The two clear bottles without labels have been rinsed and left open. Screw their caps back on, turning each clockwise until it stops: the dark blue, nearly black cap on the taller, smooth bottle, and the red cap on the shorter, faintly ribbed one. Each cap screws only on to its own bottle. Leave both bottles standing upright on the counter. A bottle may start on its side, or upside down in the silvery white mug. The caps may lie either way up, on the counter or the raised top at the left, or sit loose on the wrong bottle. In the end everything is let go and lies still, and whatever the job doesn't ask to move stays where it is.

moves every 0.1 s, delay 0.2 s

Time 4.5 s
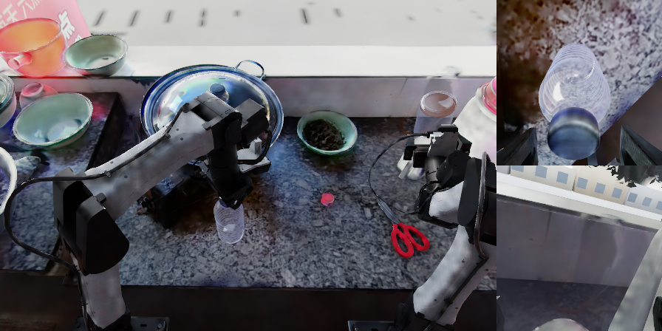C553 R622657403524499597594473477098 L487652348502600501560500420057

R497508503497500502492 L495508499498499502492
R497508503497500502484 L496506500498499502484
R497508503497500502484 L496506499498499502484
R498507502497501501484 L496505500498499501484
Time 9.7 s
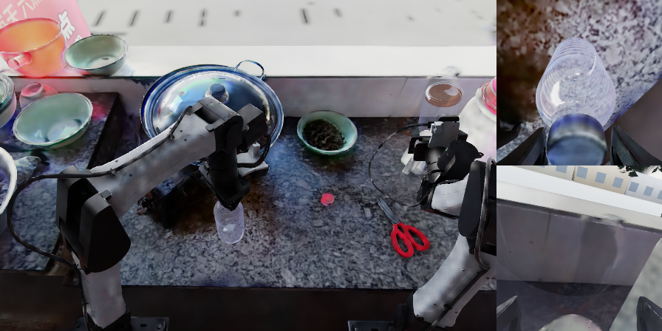C553 R622654405525503597594474477077 L486656347500600499560499420045

R504517496500499507490 L500496501
R504518496499499509490 L500496500
R504518496498499511490 L500497500
R504517497497499512490 L501497500
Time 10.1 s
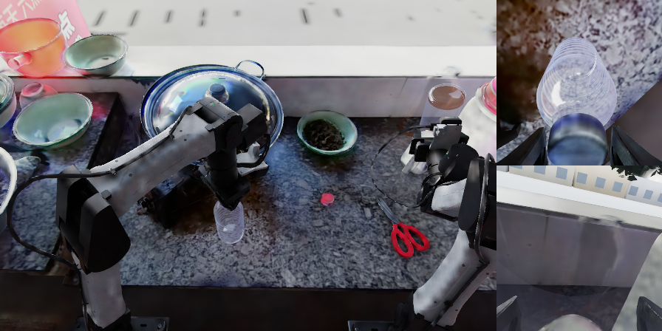C553 R623654404524501597595479476077 L486656347500600499561499420045

R505517497497500512490 L501497500
R505517498496500513490 L500497500
R505515498497500513490 L500498500500500500492
R506513498497499513490 L500499500500500500492
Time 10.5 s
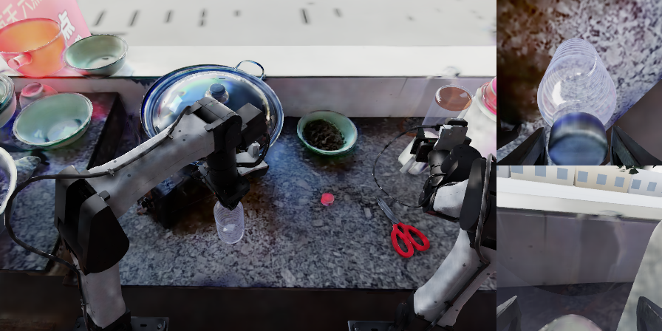C553 R624655404524503597596488476077 L486655347501600499560499420045

R505511499497499512490 L500499500500500500484
R504510499497499510490 L500499500500500500484
R501507499497500507490 L500499500500500500484
R499505499498500505490 L500499500500500500484
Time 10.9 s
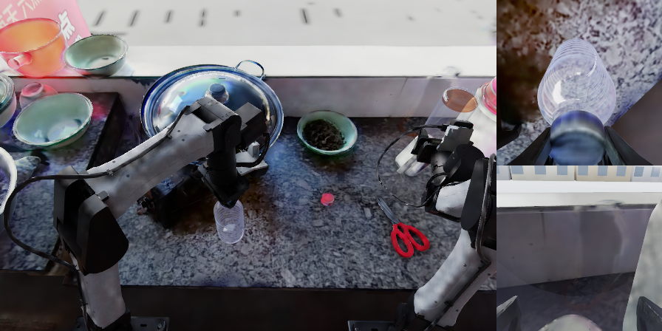C553 R626657404524506597597498476077 L486655347501600499560499420034

R497502498497500504490 L500499500500500500492
R496499498497500503490 L500499500500500500492
R496498498497500502490 L500499500500500500492
R497497498
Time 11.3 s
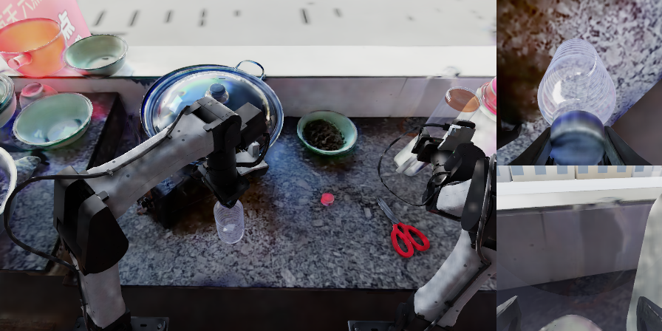C553 R626656404524507597597501476077 L486655347501600499560499420034

R497500498
R497502499
R498503499
R498503499
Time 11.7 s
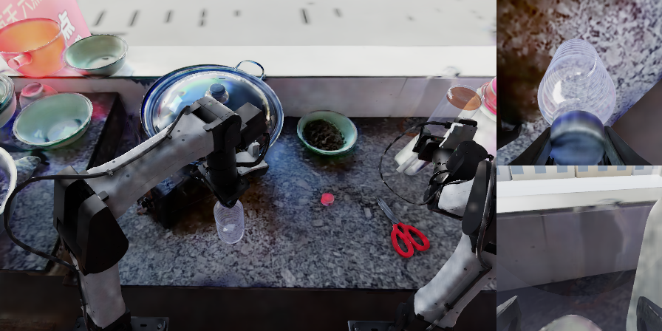C553 R625655404524507597597501476077 L486655348501600500560499420034

R498502499
R498502499
R498501499
R498501500
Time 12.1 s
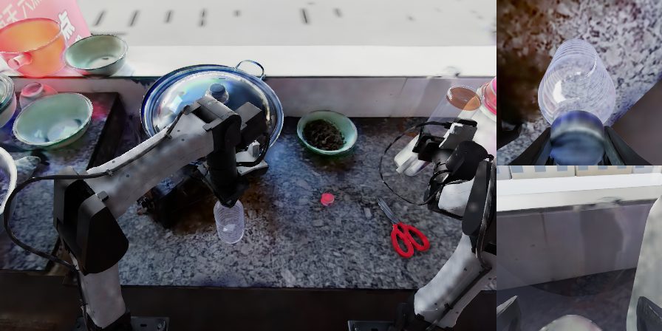C553 R625655403524508597597501476077 L486655347501600500560499420034

R498501500
R499502500
hold
hold
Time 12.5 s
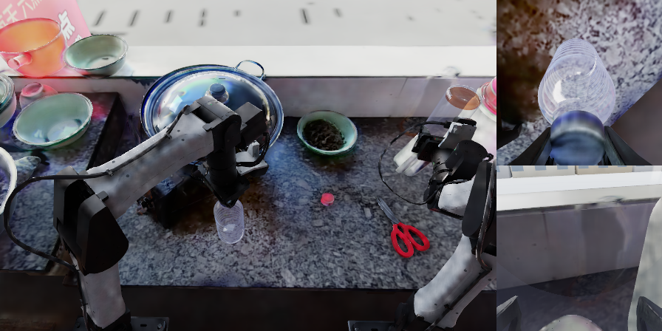C553 R625655404523509597597501476077 L486655347501600500560499420034

hold
R498502499500500495490
R496503500500500490490
R491506500499500481490
R488509499499499474490
R491515499498500477490
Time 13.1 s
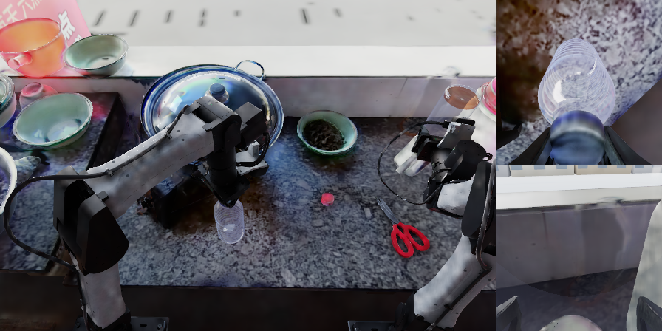C553 R624654404524507597597495476077 L486655347501600500560499420034

R495519499498500482490
R500520498498501489490
R500517498499501493490
R500514498499501496490
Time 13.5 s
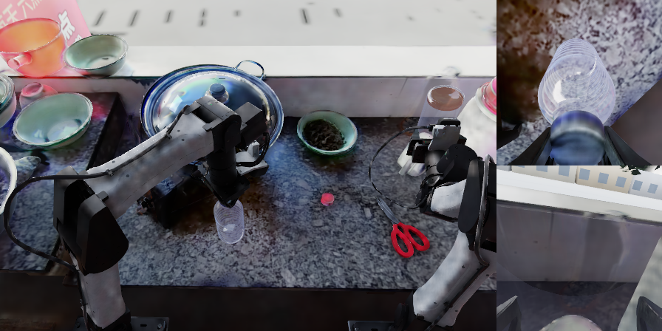C553 R621656404524503597595477477077 L486655347501600500560499420034

R500514499499500497490
R499514499498500498522
R499516499498500499522
R499517499497500499515
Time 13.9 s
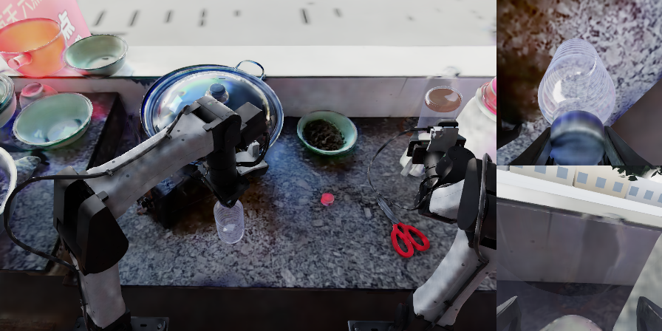C553 R621655404524501597594476477082 L486655347501600500560499420034

R500522499495500500500
R500525499494500501500
R500523499494500501500
R499515498496500501500
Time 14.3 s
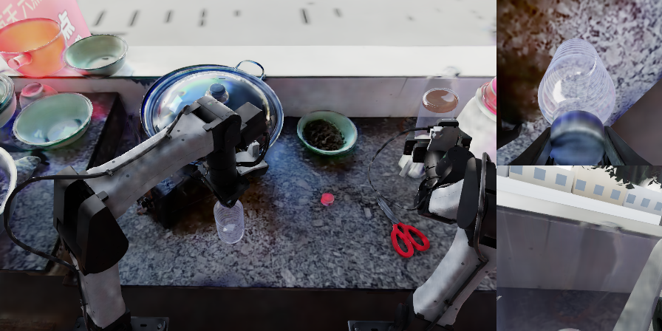C553 R621656404524499597594474476097 L486655347501600500560499420034

R500506499
R499502494
R497500490
R494498477
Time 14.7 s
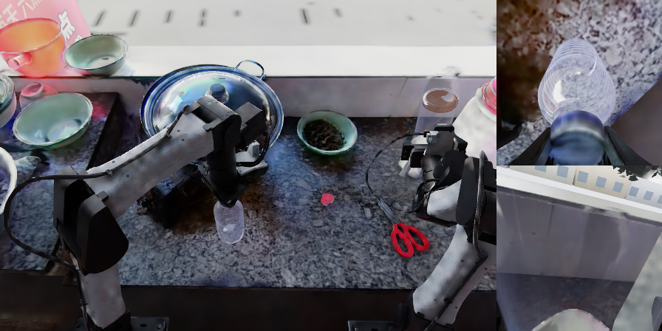C553 R621659403524502597594474477097 L486655347501600500560499420034

R492489467502500500500
R491473460504499510500
R491460460505498519500
R493454466504497539500
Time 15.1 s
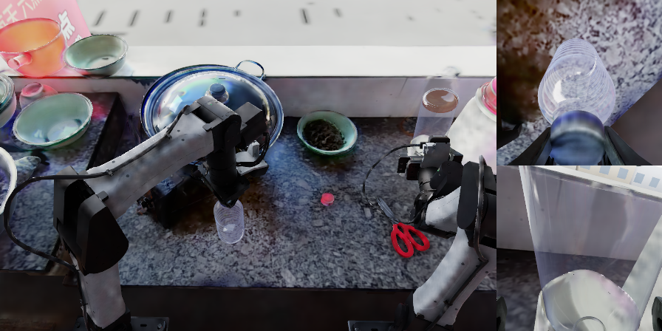C553 R617662392524509597595478479097 L486655347501600500560499420034

R491463470500495556500
R484491486495492570500
R478515500492489579500
R473532515489489581500
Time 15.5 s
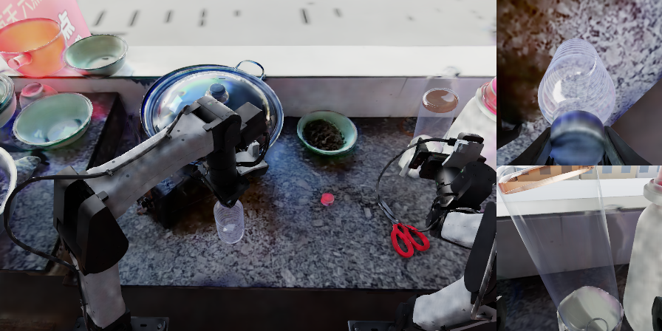C553 R615646384516511598596523482097 L486655347501600500560499420034

R471536520489490580500
R476528524491493565500
R480517527494496550500
R485505529498497530500
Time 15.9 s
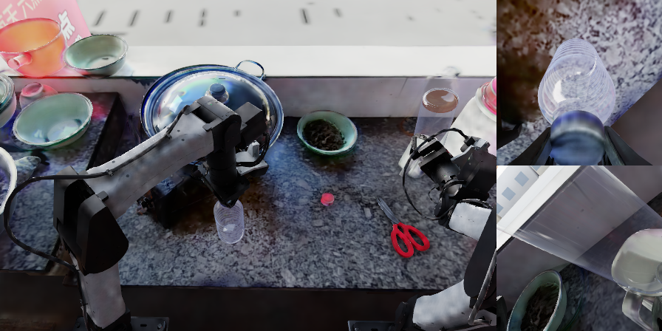C553 R610657389497527596564575481097 L486655347501600500560499420034

R489498530500498517500
R495494524502499508500
R498492519503499504500
R501491512503500502500
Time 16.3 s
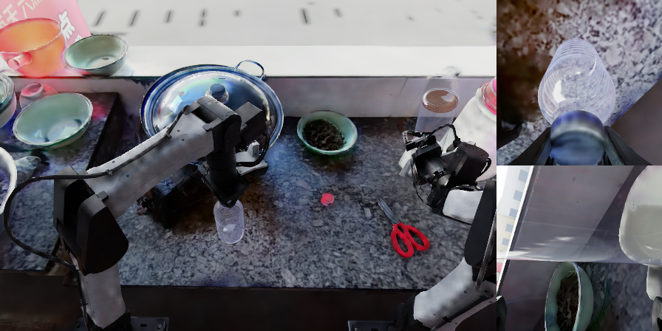C553 R605662397488530594544587478097 L486655347501600500560499420034

R502491508
R502491506
R501491505
R501491505
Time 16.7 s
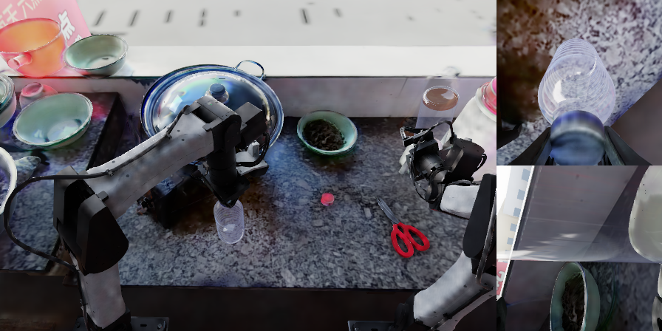C553 R605662398487530595543588478097 L486655347501600500560499420034

R501491505
R501491505
R501493503
R500497502
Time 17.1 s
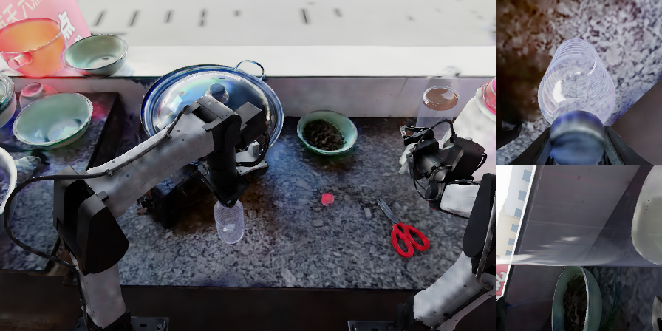C553 R606660399487528595543588479097 L486655347501600500560499420034

hold
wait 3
R503498502500500502500
R506497504499500504500
R510498505498500507500
